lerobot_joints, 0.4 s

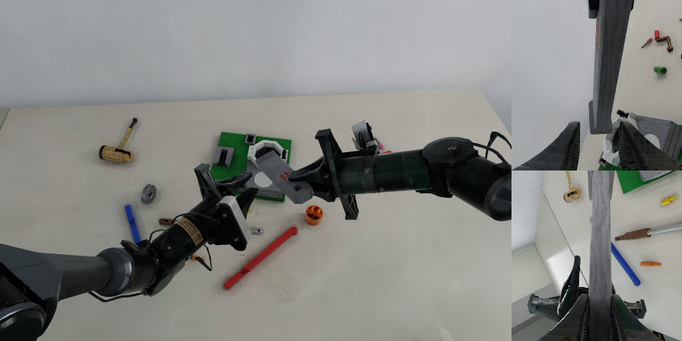R joints 14 88 -51 74 49 2, 306 -64 226, 28 81 -52, -44 -37 -82, 16. L joints -31 101 -29 8 -57 51, 325 25 187, 72 -68 -16, -48 -31 -82, 29. Camera -2 27 714, 56 -3 -83, -5 -100 0
{"right_j1.pos": 14.4, "right_j2.pos": 88.1, "right_j3.pos": -51.3, "right_j4.pos": 73.6, "right_j5.pos": 49.1, "right_j6.pos": 1.8, "right_grip.pos": 16, "left_j1.pos": -30.9, "left_j2.pos": 100.8, "left_j3.pos": -29.3, "left_j4.pos": 7.7, "left_j5.pos": -56.9, "left_j6.pos": 51.2, "left_grip.pos": 29}

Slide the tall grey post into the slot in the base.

{"right_j1.pos": 13.1, "right_j2.pos": 87.4, "right_j3.pos": -49.9, "right_j4.pos": 75.7, "right_j5.pos": 49.3, "right_j6.pos": 3.2, "right_grip.pos": 0, "left_j1.pos": -32.0, "left_j2.pos": 103.8, "left_j3.pos": -33.4, "left_j4.pos": 6.5, "left_j5.pos": -55.2, "left_j6.pos": 51.9, "left_grip.pos": 29}
